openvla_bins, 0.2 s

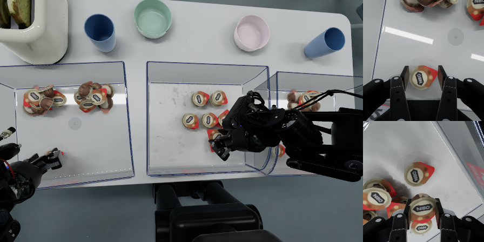R 100 47 653, -43 8 90, -58 74 -35, 35. L -358 91 601, -14 -25 96, 96 -27 7, 50. Camera 709, 16 -7 -98

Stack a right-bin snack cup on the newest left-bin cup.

139 141 139 128 128 128 69 128 133 133 128 128 128 146
